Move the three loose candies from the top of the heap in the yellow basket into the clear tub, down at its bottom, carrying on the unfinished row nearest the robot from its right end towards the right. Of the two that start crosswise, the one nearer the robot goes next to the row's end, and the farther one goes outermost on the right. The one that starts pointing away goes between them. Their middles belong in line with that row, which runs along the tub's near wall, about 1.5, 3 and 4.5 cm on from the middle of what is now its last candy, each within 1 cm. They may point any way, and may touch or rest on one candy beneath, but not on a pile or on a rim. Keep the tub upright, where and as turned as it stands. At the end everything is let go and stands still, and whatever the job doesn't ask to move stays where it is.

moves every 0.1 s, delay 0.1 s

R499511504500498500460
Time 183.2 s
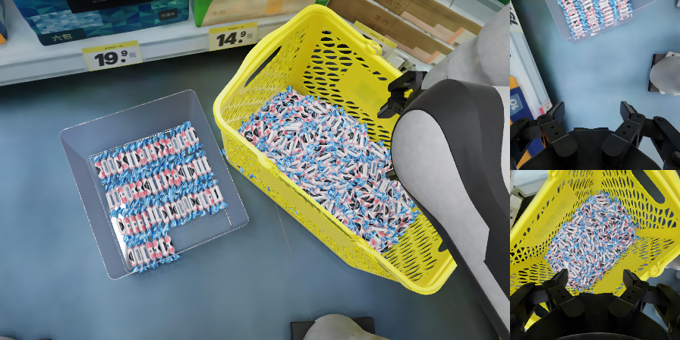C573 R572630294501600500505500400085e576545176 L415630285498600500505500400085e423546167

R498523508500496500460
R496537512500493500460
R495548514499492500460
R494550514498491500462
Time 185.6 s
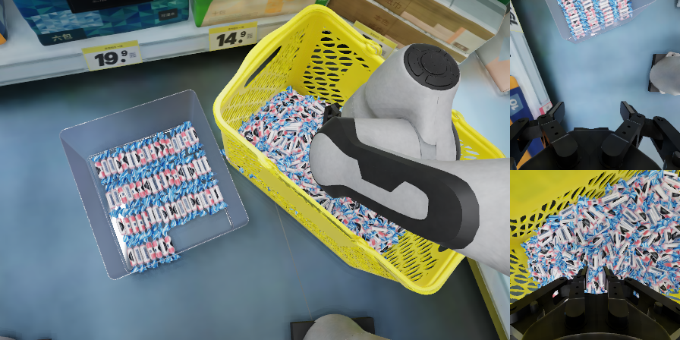C573 R569677307500600500542500409023e575538220 L415630285498600500505500400085e423546167

R500509498
R500507498
R500506498
R500506498
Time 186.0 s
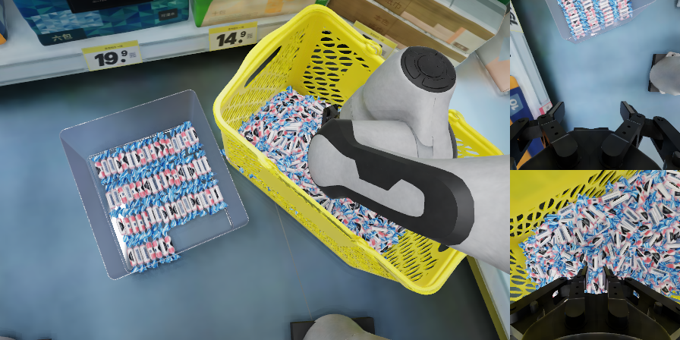C573 R568679307500600500543500409023e575538221 L415630285498600500505500400085e423546167

R500505498
R500503499
hold
hold
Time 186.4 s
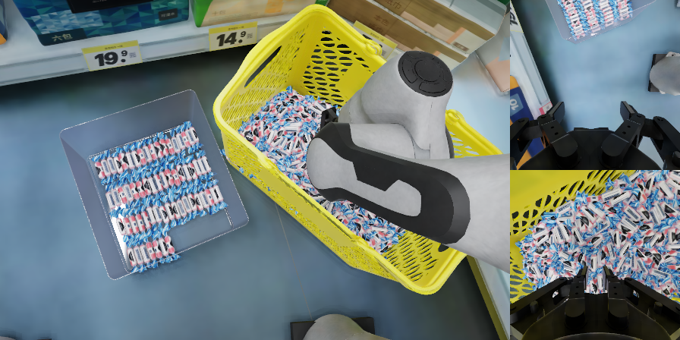C573 R568680306500600500543500410023e575538222 L415630285498600500505500400085e423546167

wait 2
R501506501
R501513501
R501515500
R501517499
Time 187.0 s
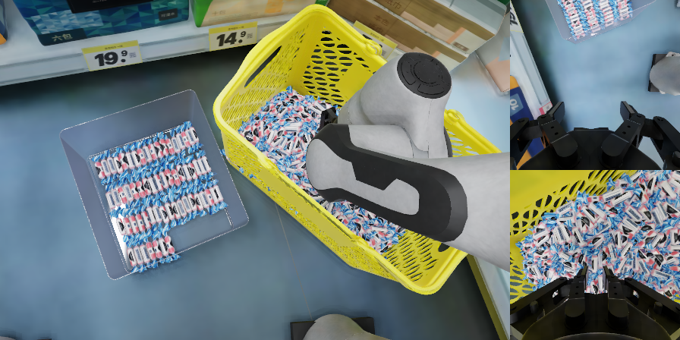C573 R569682307500600500543501410023e575538224 L415630285498600500505500400085e423546167

R500516500
R500514500
R500512501
R500511501
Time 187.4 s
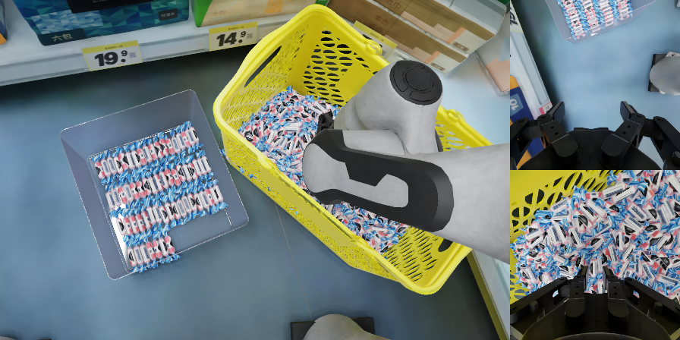C573 R569686306500600500544500410023e574539228 L415630285498600500505500400085e423546167

R500511501
R499510501
R499508501
R499506501
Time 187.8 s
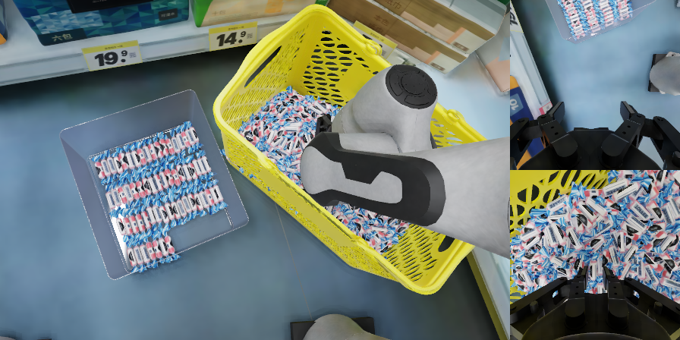C573 R569688306500600500544500410023e574540231 L415630285498600500505500400085e423546167

R499506501
R499506501
R499506501
R499506501
R499506501
R499506501
R499506501499500500476
R499506501499500500476
R499506501499500500480
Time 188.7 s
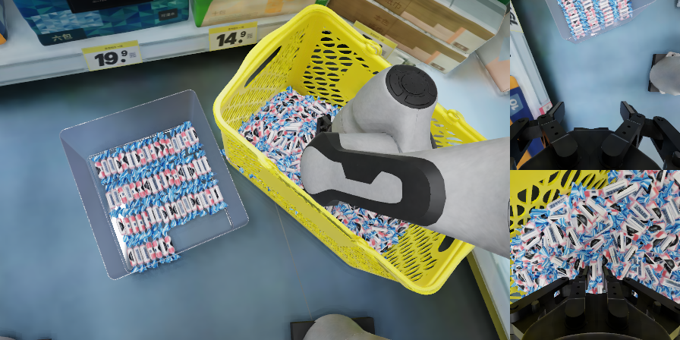C573 R569688306500600500544500410015e574540231 L415630285498600500505500400085e423546167

R499505501499500500489
R499504501500500500490
R499504501500500500490
R499504501500500500490
R499504501
R499504501
R499504501
R499504501
R499504501
R499504501
R499504501
R499504501
R499504501
R499504501
R499504501
R499504501
R497491500
R496477499
R494455498499495500490
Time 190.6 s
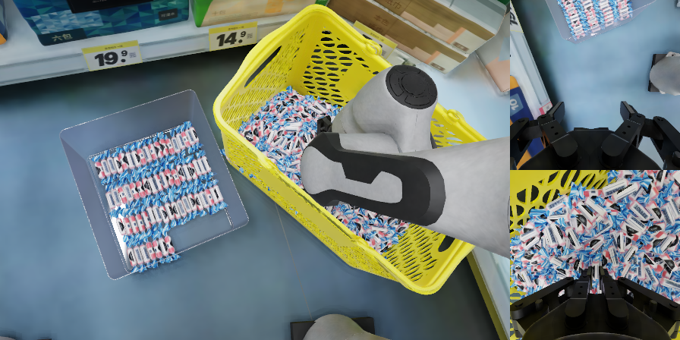C573 R569688306500600500544500410010e574539229 L415630285498600500505500400085e423546167

R493435496498489500490
R492419494497484501490
R492412492497480501490
R488412488497478501490
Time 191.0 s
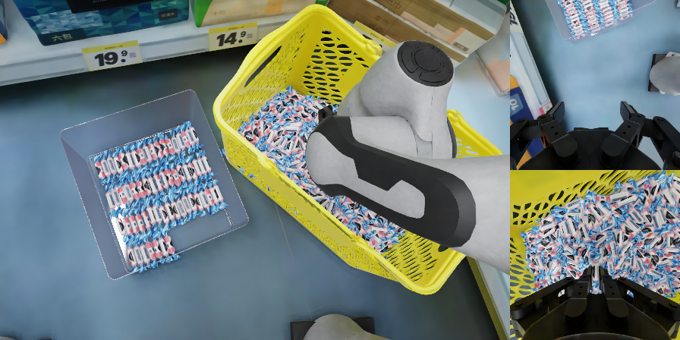C573 R567674307500600498554499416010e575538218 L415630285498600500505500400085e423546167

R484415485497476501490
R477422481496475501490
R471428479496475501490
R462438476495474501490
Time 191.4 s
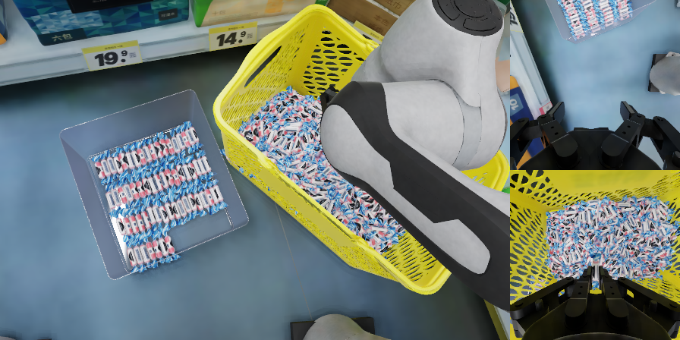C573 R561651305499600496573498431010e578538200 L415630285498600500505500400085e423546167

R454445473495474501490
R452458473495477501490
R452467473495481501490
R454474473495483502490
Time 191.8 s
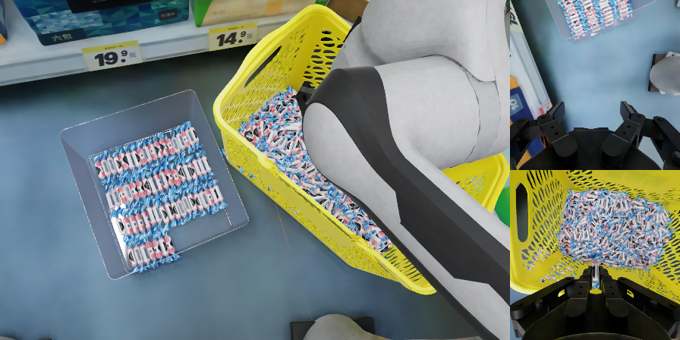C573 R548637299501600494588496453010e581539193 L415630285498600500505500400085e423546167

R455481474495485502490
R454485474495486502490
R454487473495487501490
R453491473495487501490
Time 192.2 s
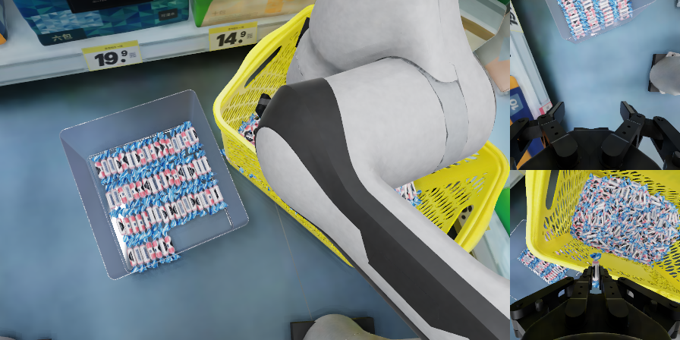C573 R535633294501600492595496468010e582539193 L415630285498600500505500400085e423546167

R453494474495487501490
R453497475494487501490
R454502475494486501490
R455507475494486501490
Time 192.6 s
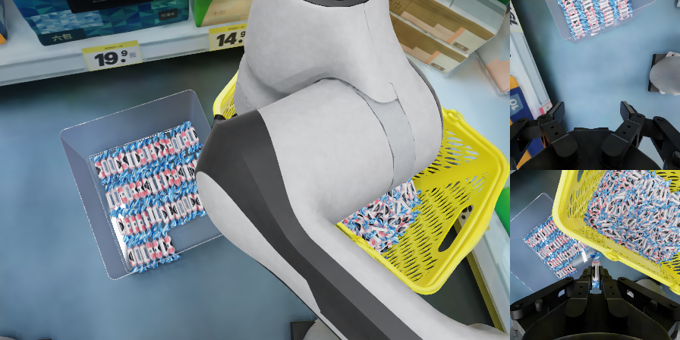C573 R521633287502600491598496481010e581539194 L415630285498600500505500400085e423546167

R455510476494486501490
R458517478494485501490
R459522480495484502490
R461526481495484502490
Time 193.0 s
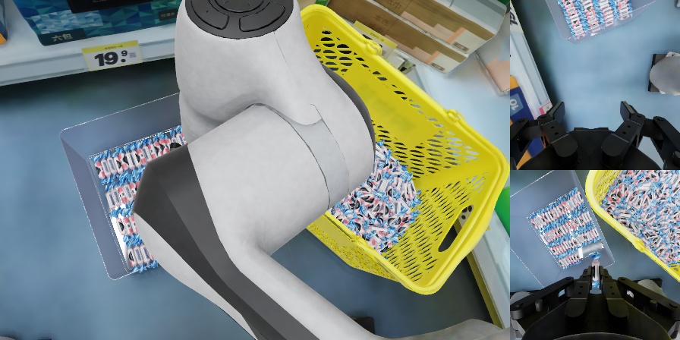C573 R510638281504599488600496497010e579538199 L415630285498600500505500400085e423546167

R467532481495484502490
R471536482495485502490
R475539482495485502490
R482543483496486502490
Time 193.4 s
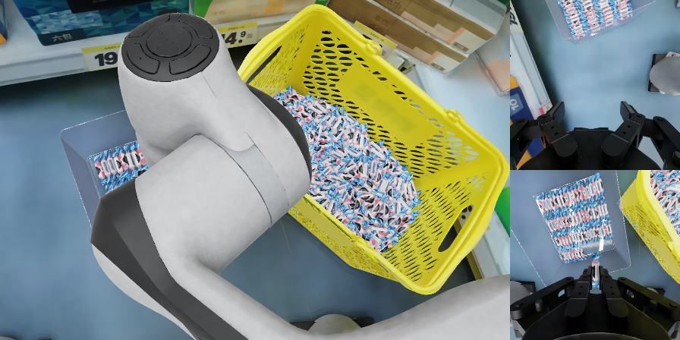C573 R500648276506599486599496515010e574537206 L415630285498600500505500400085e423546167

R486545483496486502490
R489546484496487501490
R493546485496488501490
R495546487496489501490
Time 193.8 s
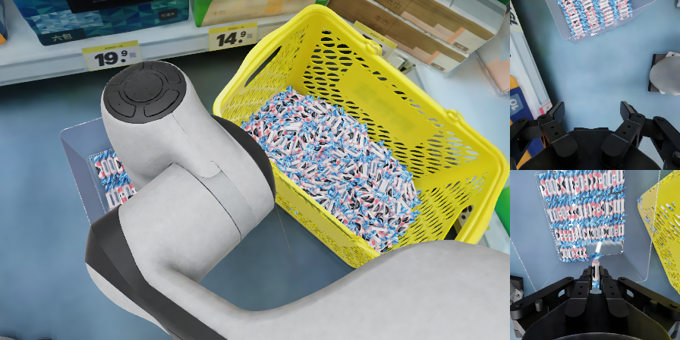C573 R497662272507599485596497529010e568537213 L415630285498600500505500400085e423546167

R497546488497489501490
R498547489498493501490
R498547489498496501490
R498547489
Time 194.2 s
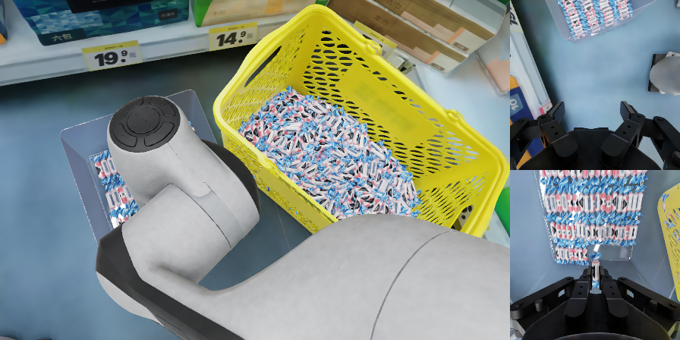C573 R496676270508598483592499538010e561539221 L415630285498600500505500400085e423546167

R498545490
R498541491
R498535493
R498526494
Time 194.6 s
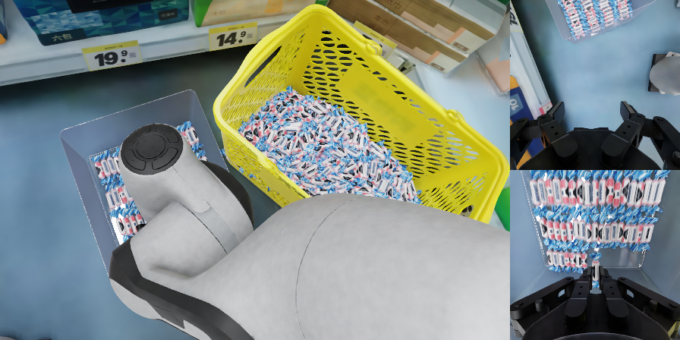C573 R497690267507598482592500539010e555542229 L415630285498600500505500400085e423546167

R498520495
R497515496
R497512497
R497510497
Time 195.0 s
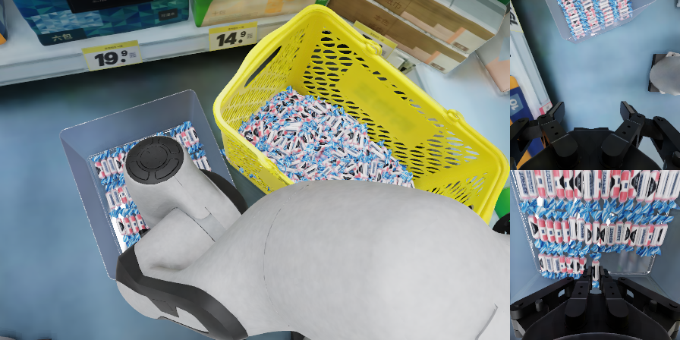C573 R497697266508598482591500540010e550544234 L415630285498600500505500400085e423546167

R498508497
R498508497
R497507497
R497508497
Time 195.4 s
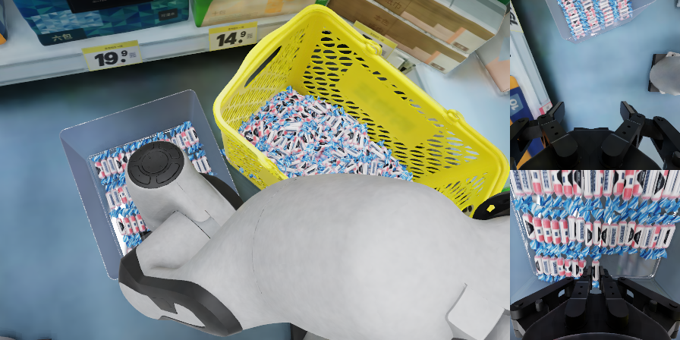C573 R497700265507598482591501541010e549546236 L415630285498600500505500400085e423546167

R497506498
R498503499
R498501499
R497499500
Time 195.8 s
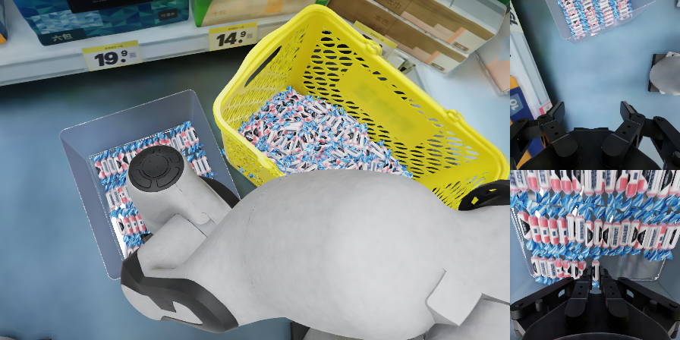C573 R497702265508598482591501541009e547547238 L415630285498600500505500400085e423546167

R497498500
R497498500
R497498500
R497498500
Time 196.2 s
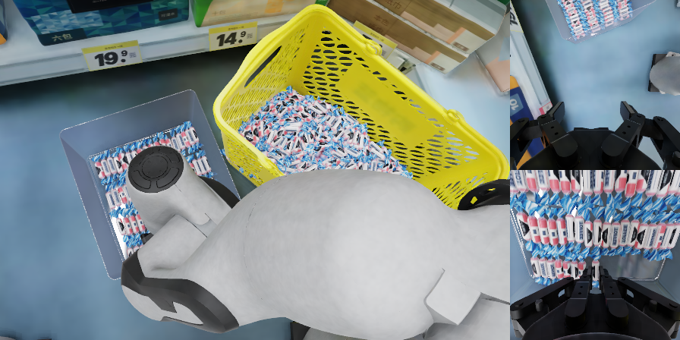C573 R497702265508598482592500540009e547547238 L415630285498600500505500400085e423546167

R497498500
R498499500
hold
hold
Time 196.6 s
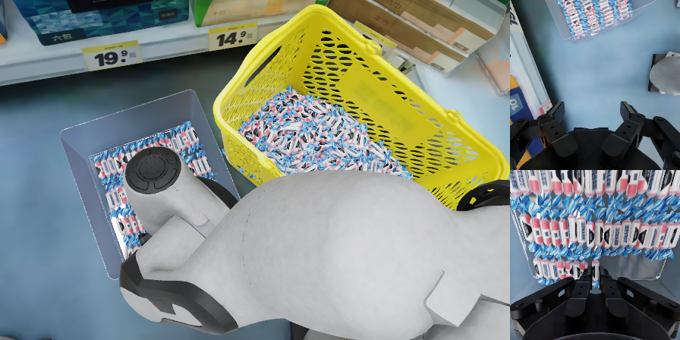C573 R496702265508598482592500539009e547547238 L415630285498600500505500400085e423546167

hold
hold
R501500500500500500514
hold
hold
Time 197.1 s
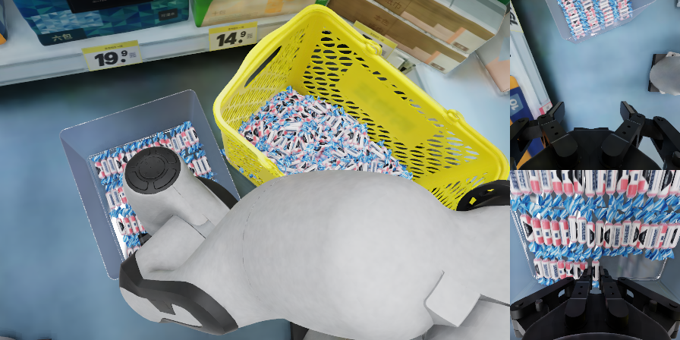C573 R496702265508598482592500539014e547547237 L415630285498600500505500400085e423546167

R501500500500500500494
R501500500500500500489
R501499500500500500493
hold
